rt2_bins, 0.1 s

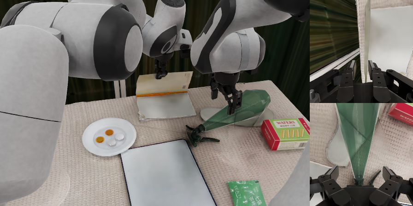R 523 -298 106, 2 -4 -100, -97 -25 -1, 85. L 707 -120 142, 37 4 -93, -93 4 -37, 25. Camera -184 72 726, 77 -15 -62, -20 -98 0

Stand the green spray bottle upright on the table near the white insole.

0 128 129 121 128 128 128 0 128 128 127 129 128 127 255
